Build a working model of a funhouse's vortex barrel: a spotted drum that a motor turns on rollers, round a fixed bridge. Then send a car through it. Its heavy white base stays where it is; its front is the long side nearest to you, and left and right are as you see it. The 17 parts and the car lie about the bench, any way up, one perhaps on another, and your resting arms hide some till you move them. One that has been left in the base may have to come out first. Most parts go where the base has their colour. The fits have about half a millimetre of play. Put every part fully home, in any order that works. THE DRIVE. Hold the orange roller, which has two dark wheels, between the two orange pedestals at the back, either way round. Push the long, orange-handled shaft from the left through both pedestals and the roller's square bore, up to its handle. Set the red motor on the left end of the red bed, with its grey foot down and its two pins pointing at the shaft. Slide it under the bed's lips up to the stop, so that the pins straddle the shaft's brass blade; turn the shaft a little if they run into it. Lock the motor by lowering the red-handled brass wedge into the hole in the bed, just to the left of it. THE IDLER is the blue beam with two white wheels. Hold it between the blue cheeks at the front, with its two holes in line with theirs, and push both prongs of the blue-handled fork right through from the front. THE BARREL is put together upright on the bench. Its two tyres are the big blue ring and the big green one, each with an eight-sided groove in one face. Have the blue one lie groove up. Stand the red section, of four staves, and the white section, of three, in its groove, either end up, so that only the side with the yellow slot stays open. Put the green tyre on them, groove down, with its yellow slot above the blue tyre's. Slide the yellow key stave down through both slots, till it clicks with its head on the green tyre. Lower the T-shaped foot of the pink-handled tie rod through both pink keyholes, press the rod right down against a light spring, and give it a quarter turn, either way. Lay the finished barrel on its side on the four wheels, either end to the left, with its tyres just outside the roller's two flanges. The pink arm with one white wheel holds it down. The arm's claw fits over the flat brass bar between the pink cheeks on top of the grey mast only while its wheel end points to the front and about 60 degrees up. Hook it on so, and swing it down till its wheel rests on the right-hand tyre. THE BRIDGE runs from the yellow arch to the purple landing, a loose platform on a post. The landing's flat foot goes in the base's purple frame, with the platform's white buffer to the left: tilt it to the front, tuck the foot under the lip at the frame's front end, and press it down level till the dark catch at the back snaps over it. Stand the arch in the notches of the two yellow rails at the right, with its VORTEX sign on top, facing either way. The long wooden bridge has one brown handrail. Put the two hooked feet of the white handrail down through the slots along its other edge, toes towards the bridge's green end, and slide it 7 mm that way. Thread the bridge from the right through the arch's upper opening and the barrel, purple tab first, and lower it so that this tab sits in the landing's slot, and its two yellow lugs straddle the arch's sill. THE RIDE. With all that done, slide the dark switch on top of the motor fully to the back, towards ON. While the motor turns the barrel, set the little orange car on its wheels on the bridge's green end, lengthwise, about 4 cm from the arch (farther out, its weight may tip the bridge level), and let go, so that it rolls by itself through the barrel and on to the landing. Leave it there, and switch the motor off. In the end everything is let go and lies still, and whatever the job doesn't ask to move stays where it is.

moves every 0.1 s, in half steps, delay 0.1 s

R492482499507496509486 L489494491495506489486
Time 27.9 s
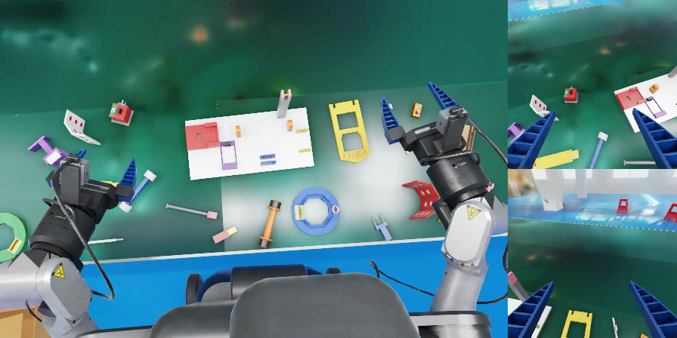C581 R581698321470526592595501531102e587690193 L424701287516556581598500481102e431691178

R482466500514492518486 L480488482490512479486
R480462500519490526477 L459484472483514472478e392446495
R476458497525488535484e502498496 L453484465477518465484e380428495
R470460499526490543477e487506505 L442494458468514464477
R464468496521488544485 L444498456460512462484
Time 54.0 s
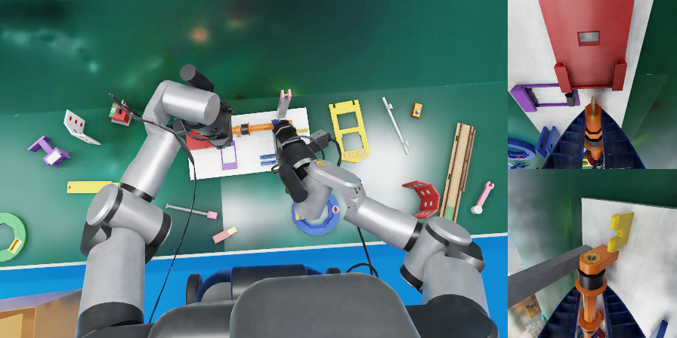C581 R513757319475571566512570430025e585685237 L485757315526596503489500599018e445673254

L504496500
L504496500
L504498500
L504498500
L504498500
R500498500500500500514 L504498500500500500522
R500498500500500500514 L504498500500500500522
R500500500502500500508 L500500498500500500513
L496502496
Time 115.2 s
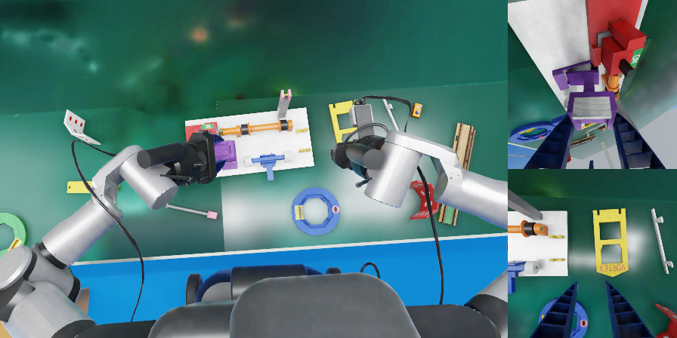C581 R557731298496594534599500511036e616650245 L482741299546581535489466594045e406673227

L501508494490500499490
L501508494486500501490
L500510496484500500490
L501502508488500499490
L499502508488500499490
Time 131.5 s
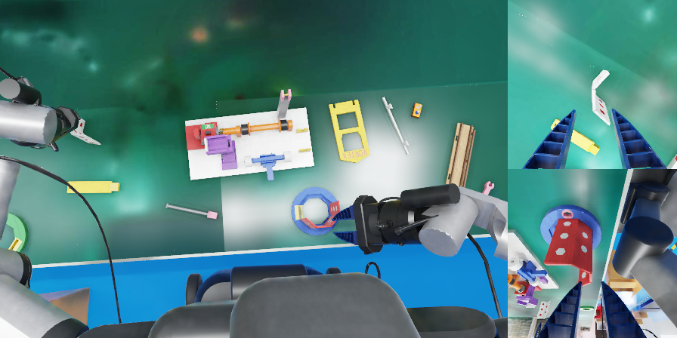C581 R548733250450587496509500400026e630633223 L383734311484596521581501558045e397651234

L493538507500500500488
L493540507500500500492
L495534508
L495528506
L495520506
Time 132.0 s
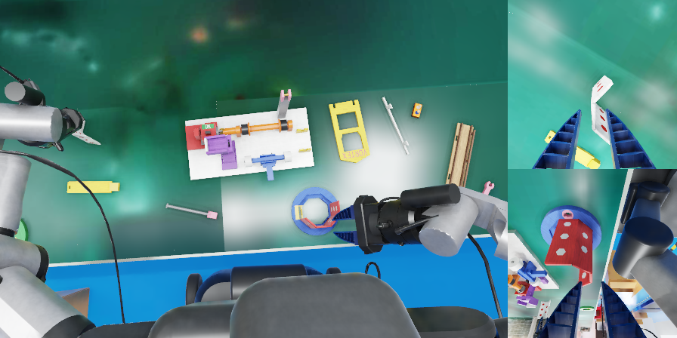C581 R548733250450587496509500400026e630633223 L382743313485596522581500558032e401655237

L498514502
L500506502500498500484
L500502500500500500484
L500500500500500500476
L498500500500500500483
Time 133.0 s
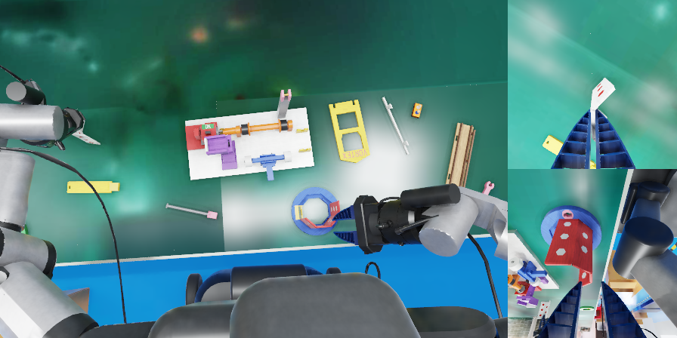C581 R548733250450587496509500400026e630633224 L381745313485597521581500559005e402656238

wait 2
R512496515504488496507 L502488500
R525494531511476493507 L506476499
R542496557517466490510 L523466492500508500496
R549496566519458488507 L540466484500514498496
R552500578524454486511 L569476471500522496496
R550504580524450486507 L591484461499528494496
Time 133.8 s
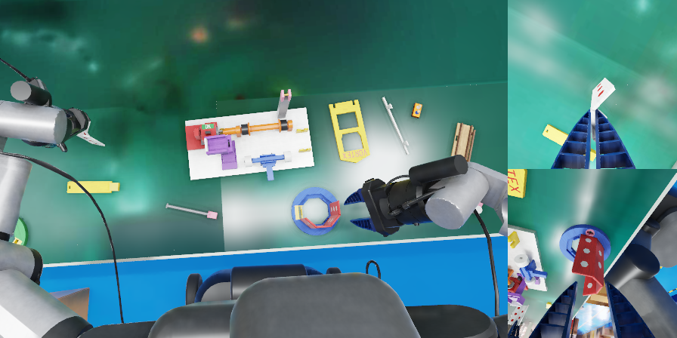C581 R560733262462592494543512411042e629633228 L391738310488597522586499550005e398653234

R550508580524450486500 L609494455497534494496
R550510580523450488500 L611496453499534494496
R550514578523450488500 L616498450499536494496e491512473
R552518578524450486500 L614498448498536496496e498518480
R551522574522450486500 L620496452501536494496
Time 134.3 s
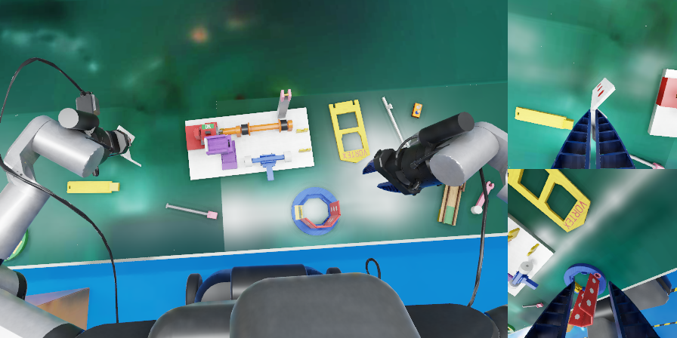C581 R575735282477597500582520446045e626638235 L421737298501598522598495521005e394653227

R551526572522450486500e482536520 L619494454501536494496
R551530574522450486500e482536518 L620494452500536496496
R547532571521452488500 L621492454500536496496
R549536571522450486500 L623490459502538496496
R551540572522450486500 L623488461502540496496
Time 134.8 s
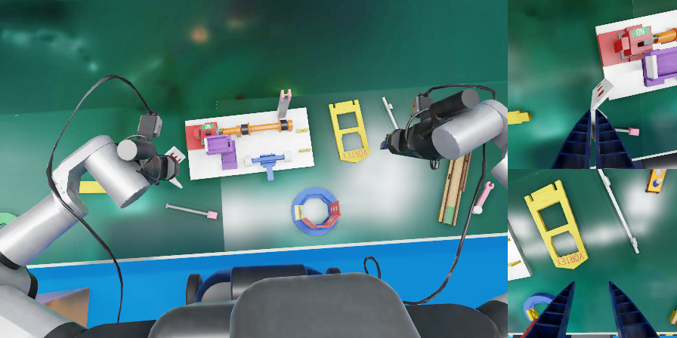C581 R590743302488599512599513496045e622644240 L452735286512597520599491488005e398658229

R547544567519454488500 L625486463502540496496
R546546563519456488500 L626486467502542496496
R535542550515466490500 L628486469504544498496
R526536539511474493500 L628486471504544498496
R508520521506486497500 L629486475504546496496
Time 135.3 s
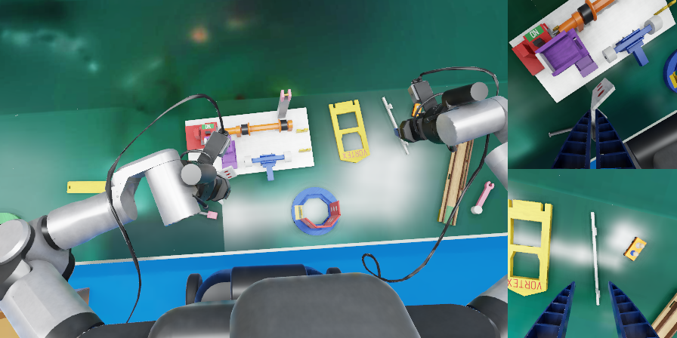C581 R602752317492597524594500534045e617650244 L484732277521597516587489451005e412665241

R497508506 L627486481506546499496
R490504499 L626488487506550501496
R492504499 L628490489506552501496
R492504499 L621494495506554501496e606502543
R492504499 L619498496508556503496
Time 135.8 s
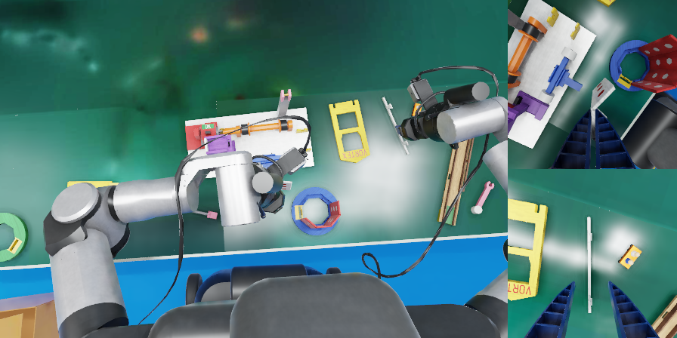C581 R602753318492596525594499534045e616652244 L517730273527596509554493416005e435668254

R492504499 L608506501508552503497
R492504499 L600510502508554503497
R494504499 L574520506506542505496
L558526506506532503497
L532530503504520502497
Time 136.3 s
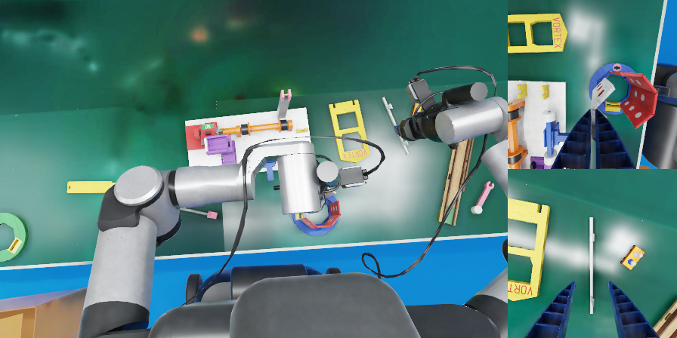C581 R601753317492596525594499535045e616652244 L540734274526596503513500401005e457666259

L516528500500510502497e522490504
L506516501e508490505
L502504504
hold
hold
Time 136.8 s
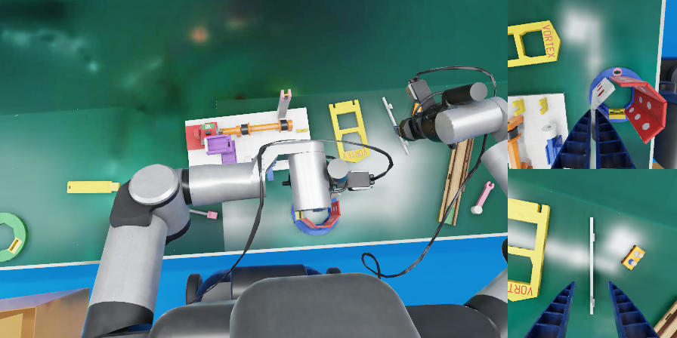C581 R601753317492596525594499535045e616652244 L542737274525597502509500400005e461664260

hold
L500502498
L501504494
L499506492
L499506492
L499506494
L499506494e495490508
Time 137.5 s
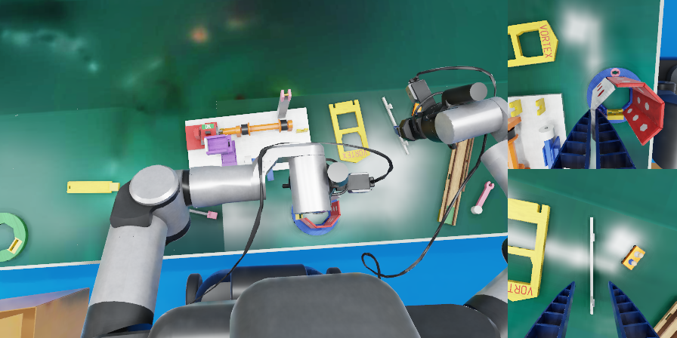C581 R601753317492596525594499535045e616652244 L542738273526597502509500400005e461665260

L499508492e495488508
L496504498
L496506500
L498508502
L498510502
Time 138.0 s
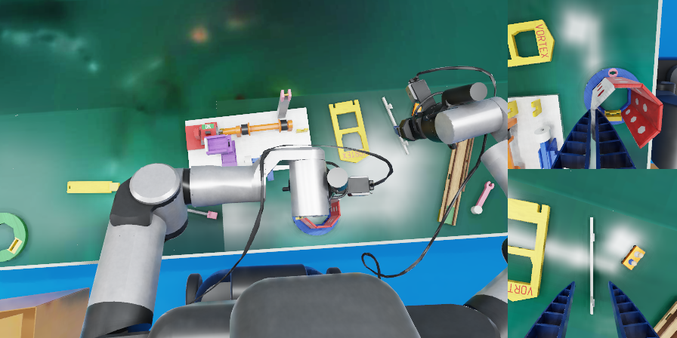C581 R601753317492596525594499535045e616652244 L542740272526597502509500400005e461664260

L498510500
L500510500e498492504
L500510500e497490506
L498510502
L496510502
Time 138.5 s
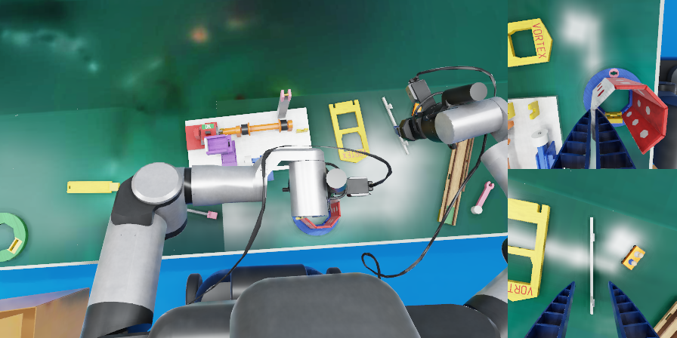C581 R601753317492596525594499535045e616652244 L542742271526597502508500400005e461663261

L498508502
L498508502
L500506502
hold
L500500500
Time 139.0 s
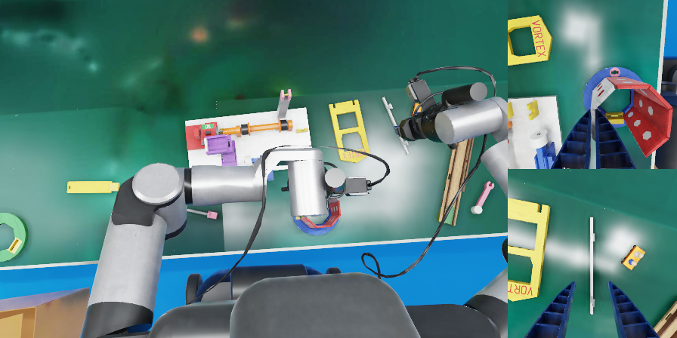C581 R601754317492596525594499535045e616652244 L542743272526597502509500400005e461663260

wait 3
L500500500500500500522
L500500500500500500522
L500500500500500500515
hold
L498492500
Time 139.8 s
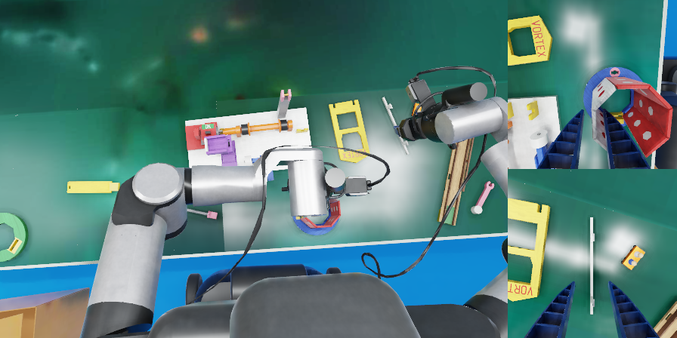C581 R601754317492596525594499535045e616652244 L542743272526597502509500400025e461663261

L496484500
L492468501e488474515
L488456503e482466518
L485456505
L488460503
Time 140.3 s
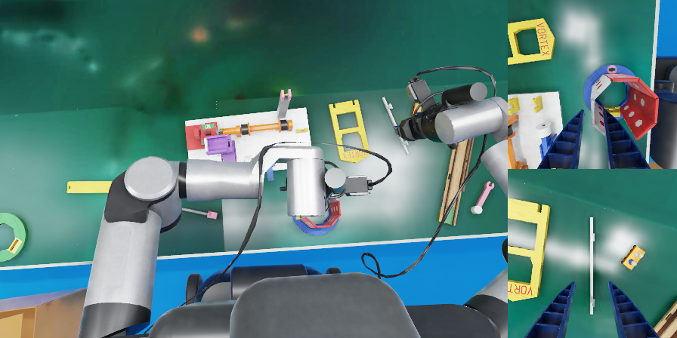C581 R601754317492596525594499535045e616652244 L540735271526597502508499400025e459659263

L494476503
L498492504
hold
hold
hold
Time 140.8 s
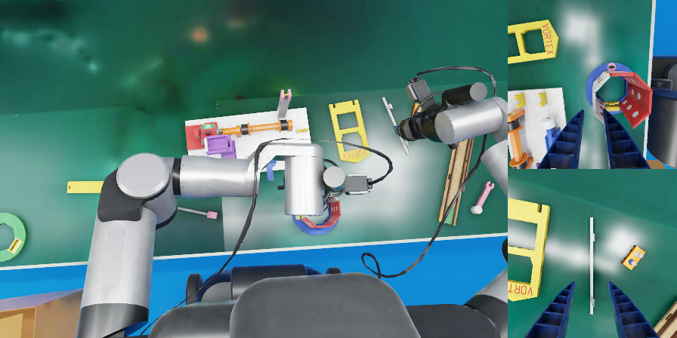C581 R601754317492596525594499535045e615653245 L539733272526597502508500400025e458657264

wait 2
R500514504500500500493
R497530508500500502493
R495540510500500502489
R497540512500502500492
R495536510500502500495
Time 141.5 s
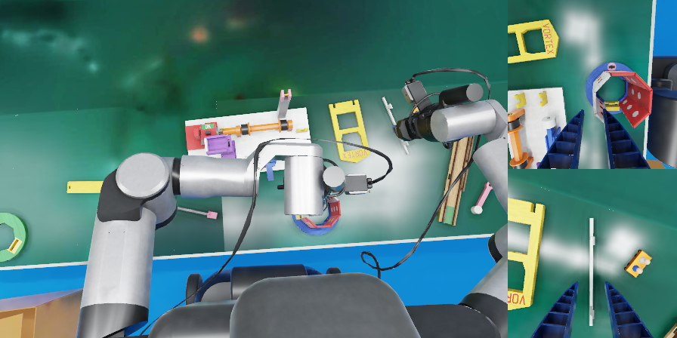C581 R601760319491596525594500535034e612656246 L539733272526597502509500400025e457657264

R495530510
R499520506
R500512504
R500506502500500500484
R498500502500500500484
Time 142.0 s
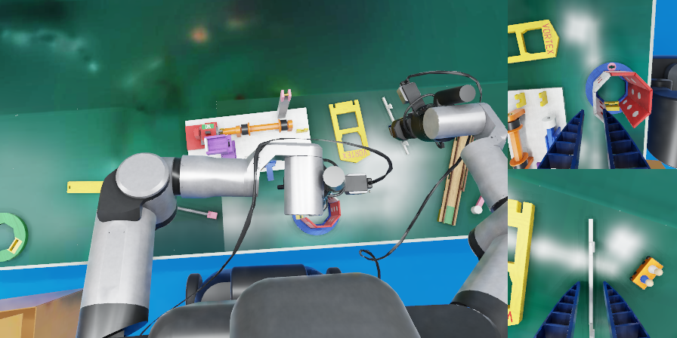C581 R601766320491596525594500535024e607660249 L539733272526597502509500400025e457657264

R500498502500500500477
R500500500500500500484
hold
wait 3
R498484500
R496470502
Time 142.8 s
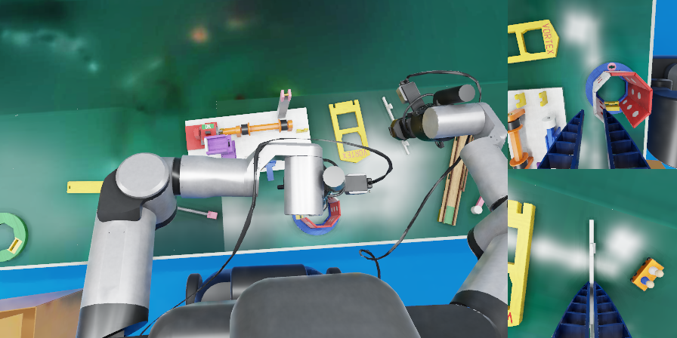C581 R599765321491596525594500535004e607659249 L539733272526597502509500400025e457657264

R489446511500496502497
R478432520498494504497
R448416539499492508497
R429410547499490508497
R412412551499486510497
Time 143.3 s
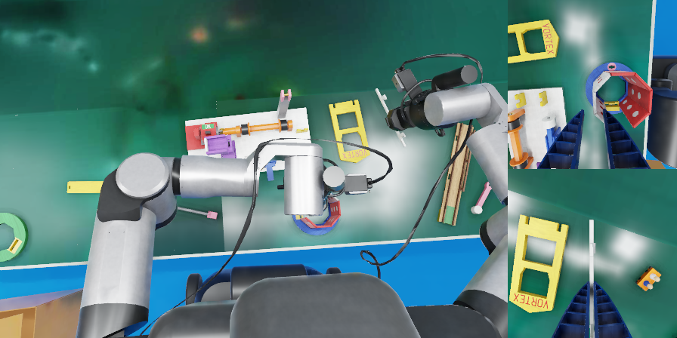C581 R589749325485597521591506540004e607654253 L539733272526597502509500400025e457657264

R402416554499484512497
R392422549497482514497
R391424547497482514497e432490551
R387424538497480514497e429490547
R380426530496480516497
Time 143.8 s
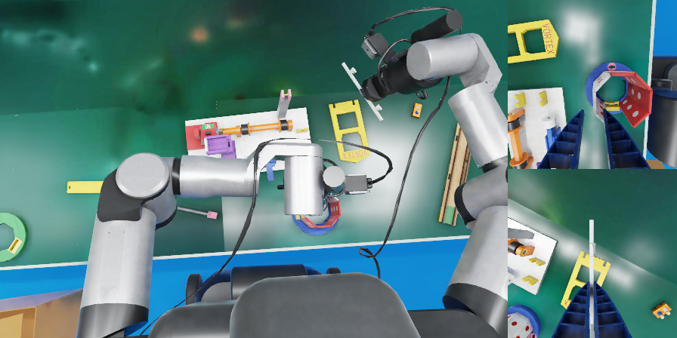C581 R566732335473595514583516553004e596649264 L539733272526597502509500400025e457657264

R383426520497478514497
R382428510497476514497
R382432492495472514497
R382436478495470512497
R388444458495468512497
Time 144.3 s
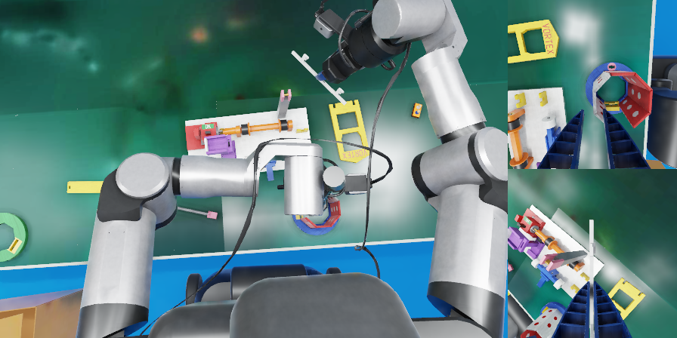C581 R533713335459591500564529571004e577643273 L539733272526597502509500400025e457657264

R391450442495466512497
R401464423493466509497
R407472410495464510497
R421488395495464508497e499540490
R432500386493464505497e497546488
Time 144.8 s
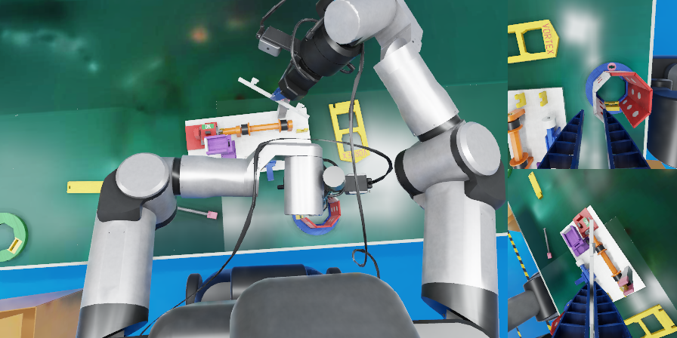C581 R510705317455588484540536584004e572643274 L539733272526597502509500400025e457657264

R441510387493466505497
R455522395496470504497
R469530412496476502497
R477530429496482502497
R490518465498490500497
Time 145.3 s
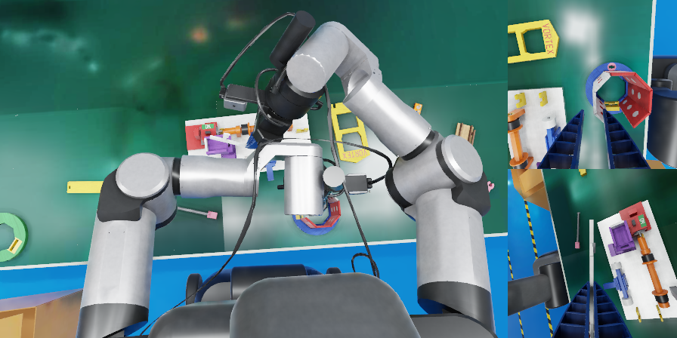C581 R497709291458585468514541590004e571653271 L539733272526597502509500400025e457657264

R497508488
hold
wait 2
L494482501503496490500
L488464503506492479500
L481452506512488467507
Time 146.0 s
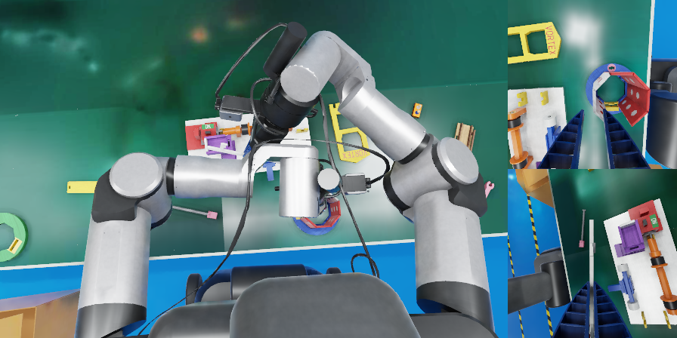C581 R497710289459585467513541590004e571654270 L538729272533594505512501401025e450657263

L477446506516484461507
L470444503519482458506
L468444503519482454500
L466450502521480454500
L466454502521480456500
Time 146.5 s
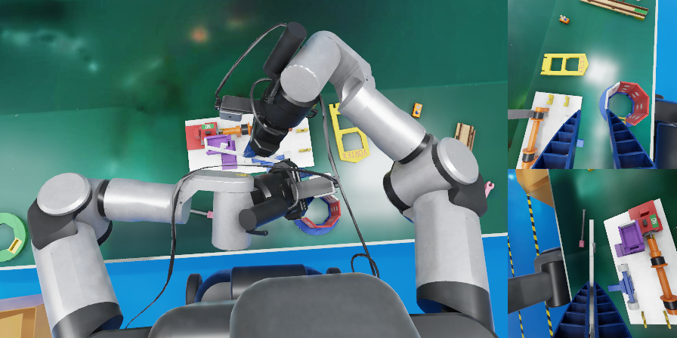C581 R497710289459585467513541590004e571654270 L531714275564571530531511406033e423663251

L466460498520482460500
L464464500524482462500
L466468500524482464500
L464472500523482468500
L464474502525484470500
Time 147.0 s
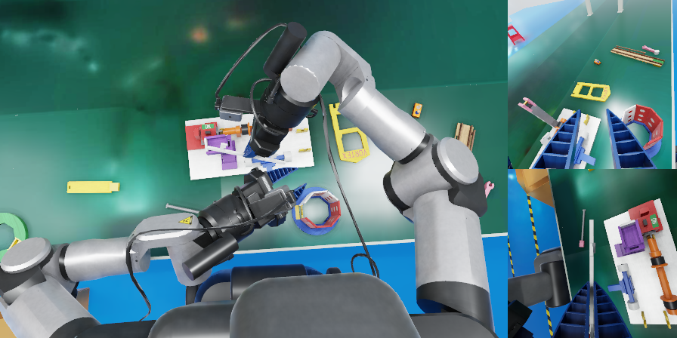C581 R497710289459585467513541590004e571654270 L523702277577536554550519416033e408675221

L464476502527484473500
L461480506529482477500
L459478506531482477500
L459484506530486483500
L459492508527486489500
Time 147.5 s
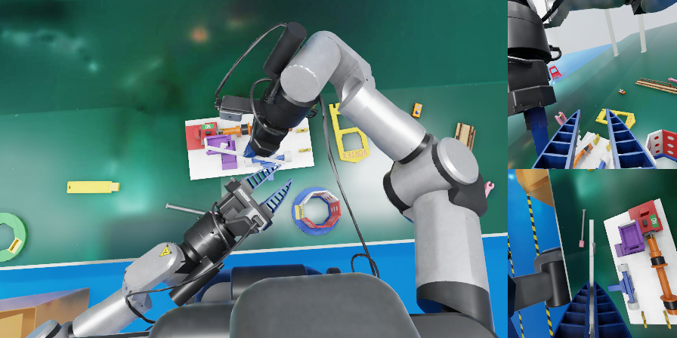C581 R497710289459585467513541590004e571654270 L514694277574500568565529430033e416685187

L459490510531488493500
L457490510533488495500
L451490511538490502500
L444490512543492509500e568516487
L440496514544496519500e531514509
